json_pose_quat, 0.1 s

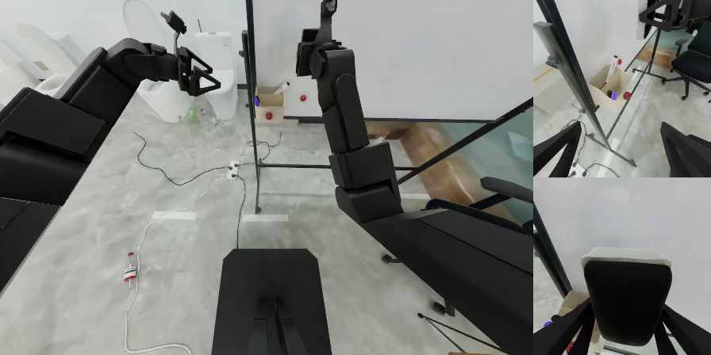R 758 -98 1136, 96 15 -22, 16 -99 1, 54. L 692 184 1105, 39 -82 -42, -90 -43 -1, 85. Base. Camera 218 26 1337, 50 0 -87, 0 -100 0
{"right": {"position": [0.758, -0.098, 1.136], "rotation": [0.046, -0.778, -0.063, -0.623], "gripper": 0.054}, "left": {"position": [0.692, 0.184, 1.105], "rotation": [0.287, 0.710, -0.453, 0.457], "gripper": 0.085}, "base": [0.000, 0.000, 0.000]}

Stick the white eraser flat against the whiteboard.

{"right": {"position": [0.770, -0.098, 1.144], "rotation": [0.012, -0.780, -0.009, -0.625], "gripper": 0.049}, "left": {"position": [0.692, 0.184, 1.104]}}
